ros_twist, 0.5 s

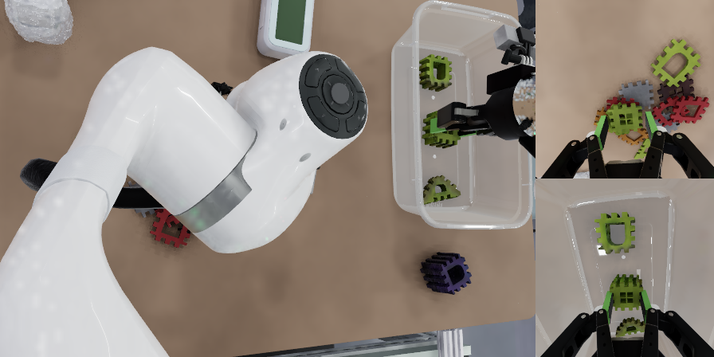R 590 -366 45, 1 0 -100, -10 -100 0, 47. L 545 54 25, 1 11 -99, -98 18 1, 63. Camera 446 214 721, 8 -36 -93, -2 -93 36

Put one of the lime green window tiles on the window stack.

right_twist: {linear: {x: 0.000, y: -0.001, z: 0.000}, angular: {x: 0.02, y: 0.00, z: 0.00}}
right_gripper: {position: 0.066}
left_twist: {linear: {x: -0.001, y: -0.001, z: 0.001}, angular: {x: 0.00, y: 0.00, z: 0.00}}
left_gripper: {position: 0.023}
